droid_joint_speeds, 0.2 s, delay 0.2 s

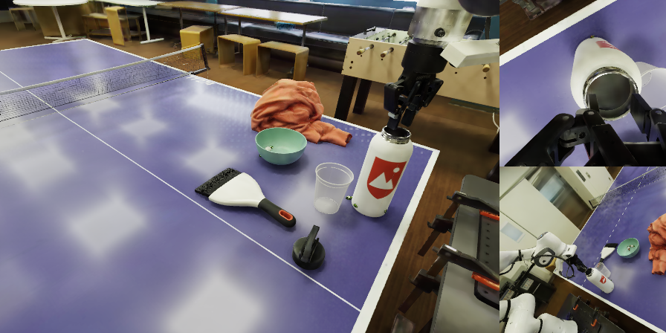R joints -35 -20 30 -156 13 138 12, 384 -41 253, 0 0 -100, 49 87 0, 38. Camera 328 588 506, 48 -65 -58, -79 -61 2

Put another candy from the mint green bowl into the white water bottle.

[-0.33, 0.65, 0.22, 0.55, -0.32, 0.22, 0.70, 0.57]
